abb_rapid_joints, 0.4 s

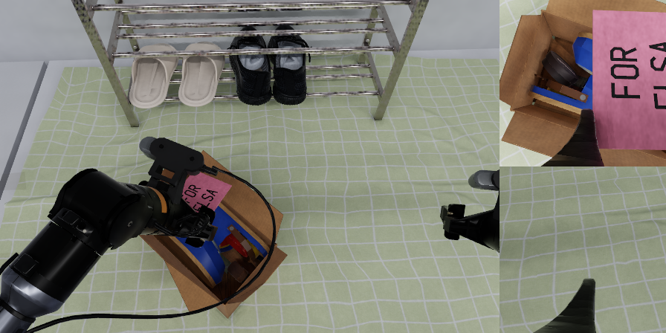R joints -3 54 -43 -4 41 7, 267 -324 210, 65 -9 -76, -13 -99 1, 80. L joints -35 73 -73 4 67 -7, 264 143 245, 39 -20 -90, -45 -89 0, 71. Camera 6 50 777, 54 -2 -84, -3 -100 0
T_ROB_R: MoveAbsJ [-2.7,53.6,-42.6,-4.2,41.3,7.2], vmax, fine, tool0;
T_ROB_R: g_MoveTo 79.7;
T_ROB_L: MoveAbsJ [-34.9,73.4,-72.7,3.8,67.0,-7.5], vmax, fine, tool0;
T_ROB_L: g_MoveTo 70.8;

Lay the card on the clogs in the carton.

T_ROB_L: MoveAbsJ [-34.7,72.8,-72.2,3.1,68.1,-6.6], vmax, fine, tool0;
T_ROB_L: g_MoveTo 30.5;
